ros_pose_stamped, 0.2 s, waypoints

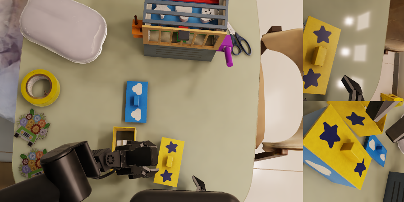R 161 -39 54, 73 39 -56, 47 -88 0, 88. L 229 46 134, 11 -64 -76, -99 -13 -4, 56. Camera 163 45 1168, 22 1 -97, 5 -100 0
right_pose: {position: {x: 0.1613, y: -0.0388, z: 0.0539}, orientation: {x: -0.856, y: -0.217, z: -0.455, w: 0.113}}
right_gripper: {position: 0.0879}
left_pose: {position: {x: 0.2290, y: 0.0464, z: 0.1344}, orientation: {x: 0.703, y: -0.623, z: 0.270, w: 0.214}}
left_gripper: {position: 0.0562}

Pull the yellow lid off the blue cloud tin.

right_pose: {position: {x: 0.1614, y: -0.0388, z: 0.0536}, orientation: {x: -0.855, y: -0.218, z: -0.457, w: 0.114}}
left_pose: {position: {x: 0.2307, y: 0.0337, z: 0.1352}, orientation: {x: 0.649, y: -0.685, z: 0.231, w: 0.236}}
left_gripper: {position: 0.0558}
